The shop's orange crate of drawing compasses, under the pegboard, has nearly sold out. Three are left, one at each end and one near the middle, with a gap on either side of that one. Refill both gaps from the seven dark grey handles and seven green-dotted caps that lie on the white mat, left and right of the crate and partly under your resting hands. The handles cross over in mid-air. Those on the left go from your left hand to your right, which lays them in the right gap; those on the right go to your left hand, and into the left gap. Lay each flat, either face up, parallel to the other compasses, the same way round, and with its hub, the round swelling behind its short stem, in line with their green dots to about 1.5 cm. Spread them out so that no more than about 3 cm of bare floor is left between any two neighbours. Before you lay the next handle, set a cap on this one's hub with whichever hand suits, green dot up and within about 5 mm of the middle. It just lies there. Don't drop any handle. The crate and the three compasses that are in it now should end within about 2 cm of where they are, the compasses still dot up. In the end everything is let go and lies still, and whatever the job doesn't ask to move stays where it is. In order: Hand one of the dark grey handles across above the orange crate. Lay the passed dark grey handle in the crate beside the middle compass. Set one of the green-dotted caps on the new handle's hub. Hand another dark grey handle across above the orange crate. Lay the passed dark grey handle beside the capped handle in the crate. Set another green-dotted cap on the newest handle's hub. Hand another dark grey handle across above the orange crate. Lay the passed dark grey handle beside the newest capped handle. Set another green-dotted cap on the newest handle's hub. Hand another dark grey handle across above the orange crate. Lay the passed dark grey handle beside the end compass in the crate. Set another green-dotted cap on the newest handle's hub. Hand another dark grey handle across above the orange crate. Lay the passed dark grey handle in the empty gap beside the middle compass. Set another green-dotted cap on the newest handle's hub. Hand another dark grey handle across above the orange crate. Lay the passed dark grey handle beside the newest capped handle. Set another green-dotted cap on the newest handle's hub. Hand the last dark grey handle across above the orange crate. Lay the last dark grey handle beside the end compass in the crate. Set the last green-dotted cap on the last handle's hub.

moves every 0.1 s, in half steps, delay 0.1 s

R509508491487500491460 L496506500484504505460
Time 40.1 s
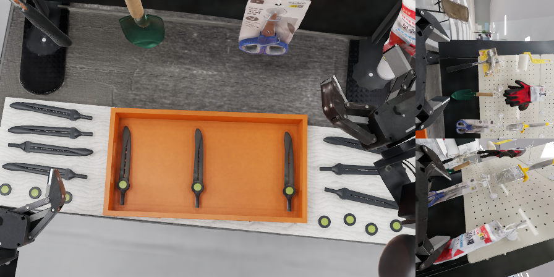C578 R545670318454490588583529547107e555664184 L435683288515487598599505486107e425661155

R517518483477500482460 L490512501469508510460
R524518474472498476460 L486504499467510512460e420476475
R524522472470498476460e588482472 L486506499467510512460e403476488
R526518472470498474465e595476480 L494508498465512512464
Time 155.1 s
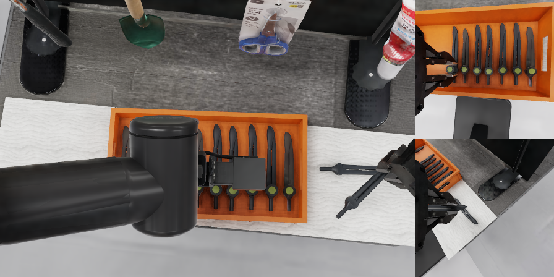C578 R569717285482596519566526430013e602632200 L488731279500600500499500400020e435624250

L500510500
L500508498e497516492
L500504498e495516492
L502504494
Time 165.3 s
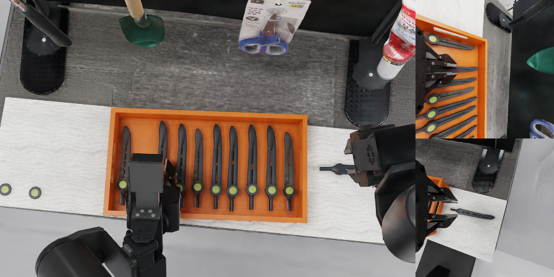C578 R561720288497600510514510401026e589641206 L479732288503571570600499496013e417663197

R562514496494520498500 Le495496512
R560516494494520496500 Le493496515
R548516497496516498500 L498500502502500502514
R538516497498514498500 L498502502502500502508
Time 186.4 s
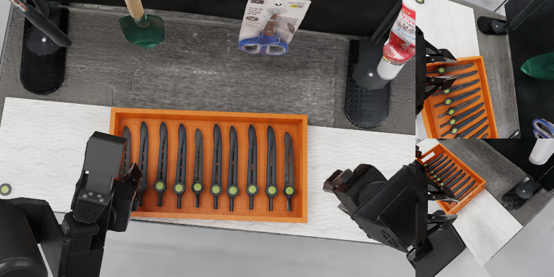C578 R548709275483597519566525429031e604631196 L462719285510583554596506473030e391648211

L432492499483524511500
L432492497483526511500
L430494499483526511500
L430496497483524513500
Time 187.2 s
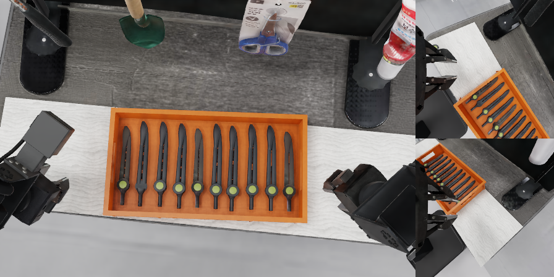C578 R548709275483597519566525429031e604631196 L434719281510597524577508437030e380631219

L432498497483524511500
L434500496483522511500
L456500499491514509500
L468506500492512507500
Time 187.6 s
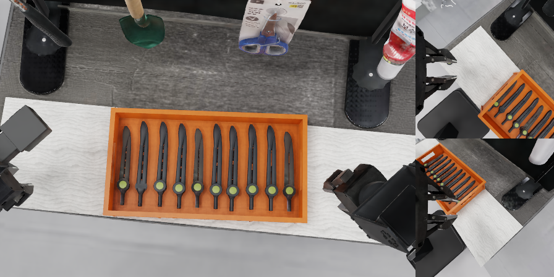C578 R548709275483597519566525429031e604631196 L422719280506599512567505426030e378625223

L470514496490514505500
L470514498490512507500
L476510500492510507500
L488506501496506502500
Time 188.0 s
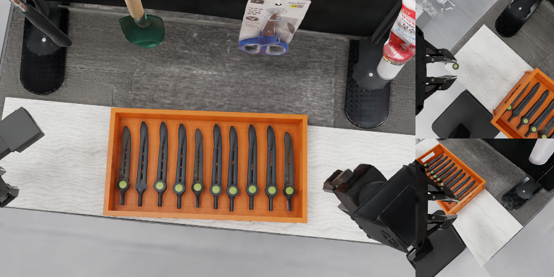C578 R548709275483597519566525429031e604631196 L417722279503600505560502420030e378623225

L490506501496504502500
L488508499496504502500
L490508501496506502500
L490508499496506502500
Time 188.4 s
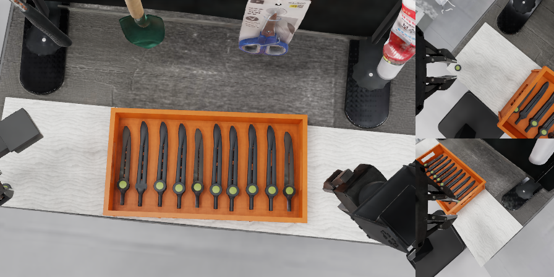C578 R548709275483597519566525429031e604631196 L415724278501600502557501418030e379622226

L490508501496506502500
L492508501
L496504500
L498500500
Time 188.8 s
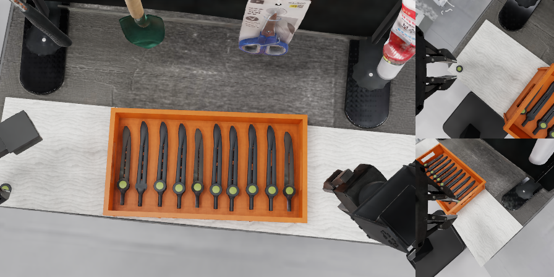C578 R548709275483597519566525429031e604631196 L413725278500600500555500416030e379623227

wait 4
L500518502
L500536502
L500544496
L500542494
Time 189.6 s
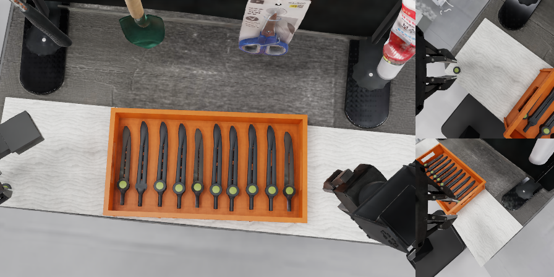C578 R548709275483597519566525429031e604631196 L413730279500600501555501416030e381624227

L500534496
L500530494
L500520496
L500514496
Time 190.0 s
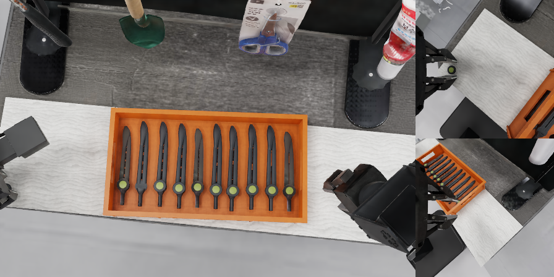C578 R548709275483597519566525429031e604631196 L413736278500600501555500416030e383627228

L500506498498500500482
L500504498498500500482
L500504498500500500487
L500506496500500500493
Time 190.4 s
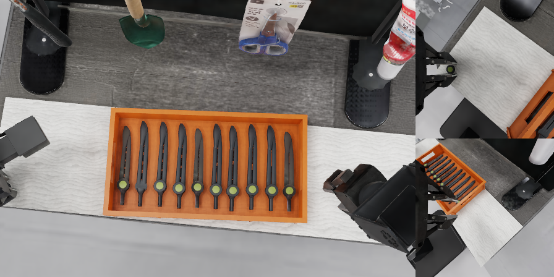C578 R548709275483597519566525429031e604631196 L413736279501600500555500416020e383627228

L500506496500502500493
L500506496500502502493
L500490496
L500474496
L502450500
L504436504500504498490
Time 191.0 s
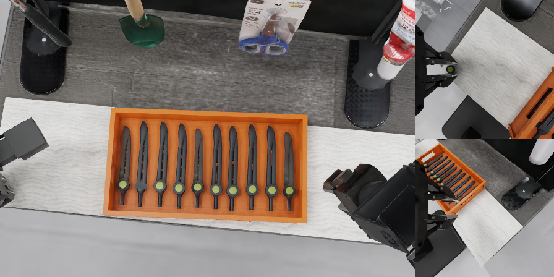C578 R548709275483597519566525429031e604631196 L413731277499600499554500416020e382625228

L524440506502506498490
L541448507502508500490
L562468504500510498490
L573484507500510498490
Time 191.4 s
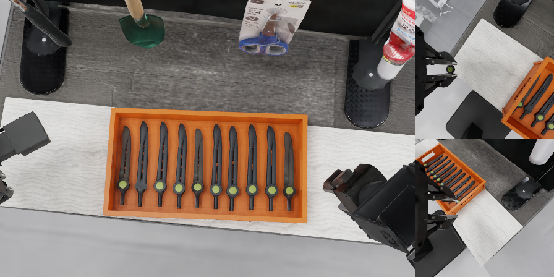C578 R548709275483597519566525429031e604631196 L419721278500600500550500413020e382622230

L576496503500508500490
L576496503502508500490
L574498503500508498490
L572500501500508498490
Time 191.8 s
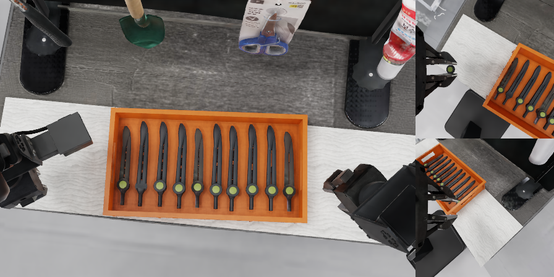C578 R548709275483597519566525429031e604631196 L434721279500600500545500411020e389625235

L572500503500508500490
L572500503500508500490
L572500503500508500490
L570498503500508500490
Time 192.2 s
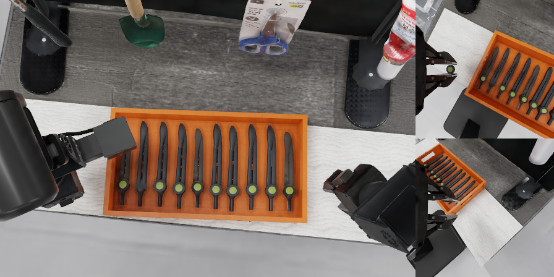C578 R548709275483597519566525429031e604631196 L448721279500600500540500408020e399628239

L572500503500508498490
L566500504500506500490
L540500501e535492520
L534502502500504500490e529488518
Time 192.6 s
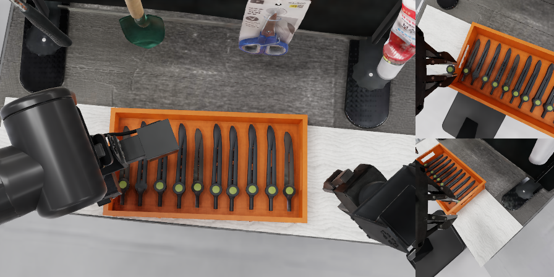C578 R548709275483597519566525429031e604631196 L461721279501600499536499407020e408630243

L529504508
L536506502500506500490
L528506500
L516504501
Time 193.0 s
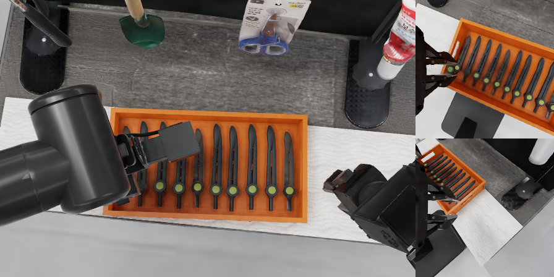C578 R548709275483597519566525429031e604631196 L467722280500600500533500406020e414628245

L512504503e513486511
L512504501e513484513
L510502505502502502490
L512504503
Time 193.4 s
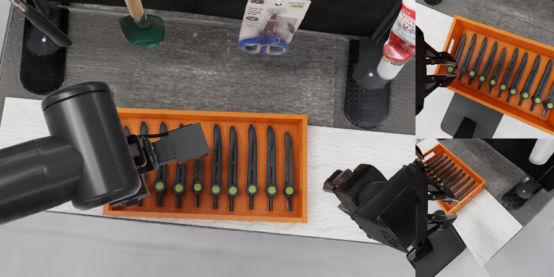C578 R548709275483597519566525429031e604631196 L469723280500600500532500405020e417627247

L516506501500504500490
L514506501
L506502500
hold
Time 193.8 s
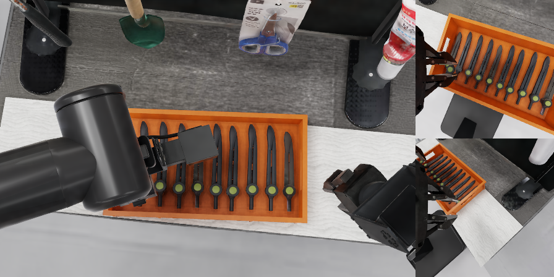C578 R548709275483597519566525429031e604631196 L472724280500600500531500405020e419628247

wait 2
L500516500
L498532500
L496538496
L496536494
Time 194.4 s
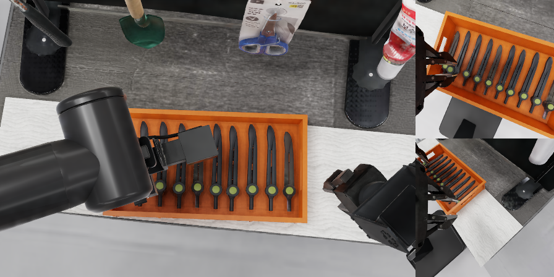C578 R548709275483597519566525429031e604631196 L471728281500600500531500405020e420629247

L498526496
L498520496
L500512498
L500508498
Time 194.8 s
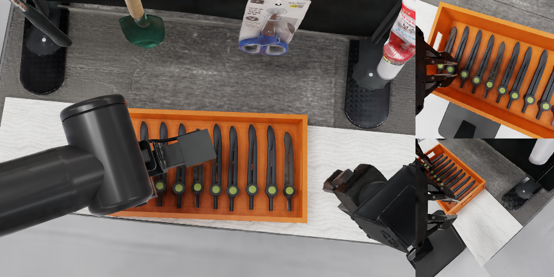C578 R548709275483597519566525429031e604631196 L471732280500600500531500405020e421630246

L502504498
L502504498
L500504498
hold
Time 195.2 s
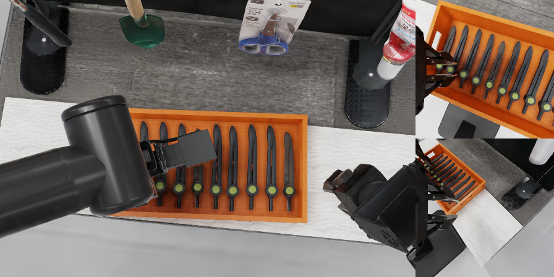C578 R548709275483597519566525429031e604631196 L471733280500600500531500405020e421630246

hold
Le500492506
L500502500500500500514e500492506
L500500502500500500512
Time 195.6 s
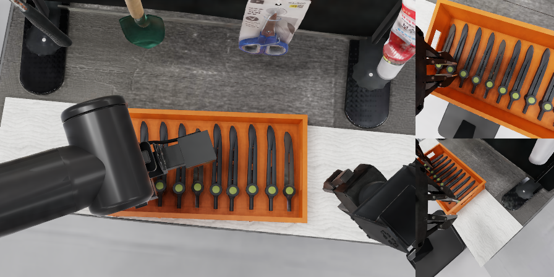C578 R548709275483597519566525429031e604631196 L471733280500600500531500405022e422630246

L500500500500500500508
L500498500
L500492498
L502484500
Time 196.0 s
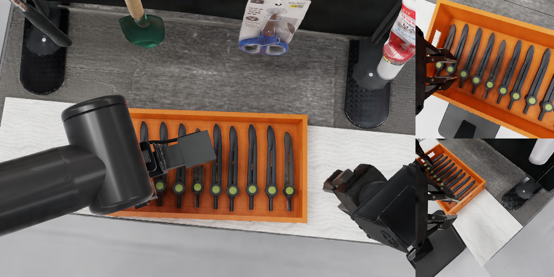C578 R548709275483597519566525429031e604631196 L471733280500600500531500405030e421629247

L502470502
L502460502
L496448502
L490442501
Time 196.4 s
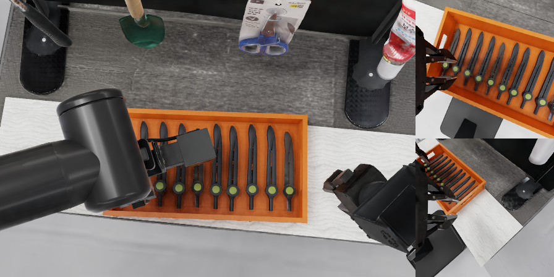C578 R548709275483597519566525429031e604631196 L470726279499600499531499405030e418627247

L478442499
L470444496
L463450492e450456505
L461454493e452452505
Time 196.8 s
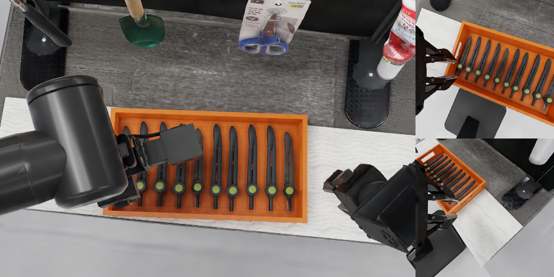C578 R548709275483597519566525429031e604631196 L465715278500600499531499405030e410621248

L460462499
L468470496
L486484495
L498494498
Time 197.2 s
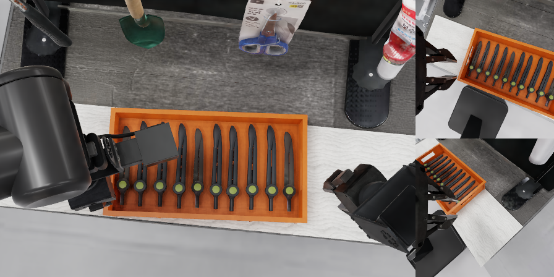C578 R548709275483597519566525429031e604631196 L458709277500600500531500405030e404616248

L502498500
Le500490504
hold
hold
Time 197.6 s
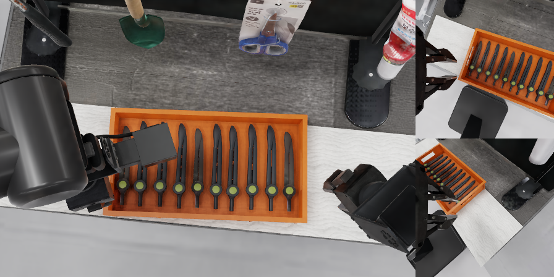C578 R548709275483597519566525429031e604631196 L458709277500600500531500405030e403615248

hold
hold
hold
hold
hold
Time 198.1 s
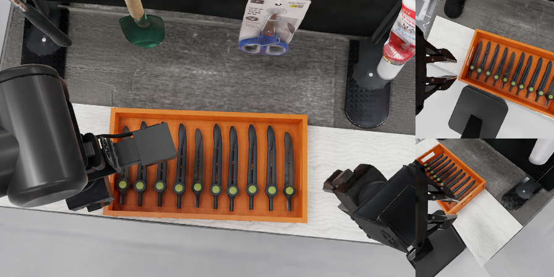C578 R548709275483597519566525429031e604631196 L458709277500600500531500405030e403615248

hold
hold
hold
hold
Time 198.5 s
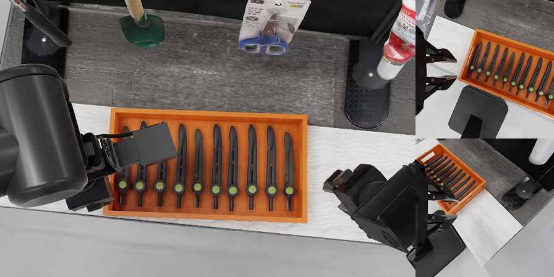C578 R548709275483597519566525429031e604631196 L458709277500600500531500405030e403615248

done
